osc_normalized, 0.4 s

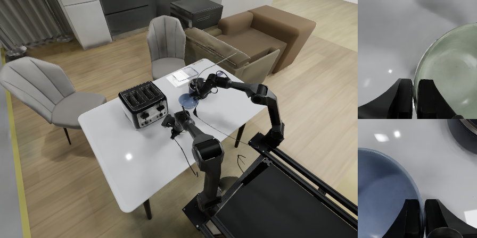R 488 -93 124, 39 6 -92, -25 -95 -17, 3. L 385 157 85, 28 -8 -96, 35 -92 18, 4. Camera -25 486 893, 47 -39 -79, -64 -77 0

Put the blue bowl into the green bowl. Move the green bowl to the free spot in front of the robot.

[0.001, -0.001, 0.000, 0.000, 0.000, 0.000, 1.00, -0.212, -0.283, 0.005, -0.001, 0.002, -0.230, 1.00]
